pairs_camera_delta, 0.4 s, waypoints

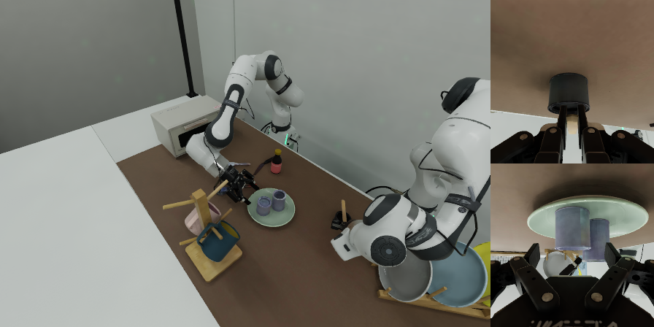R 36 137 918, 75 66 10, 44 -60 67, 84. L 371 228 822, 17 10 98, -96 -19 19, 14. Camera 787, 0 -75 -66

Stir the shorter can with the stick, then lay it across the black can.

R: position x=+0 y=+0 z=+0 rotation rx=+0.3 ry=-0.1 rz=+0.4 grip=+1 | L: position x=-71 y=-104 z=-54 rotation rx=-20.6 ry=-3.1 rz=+5.9 grip=-13
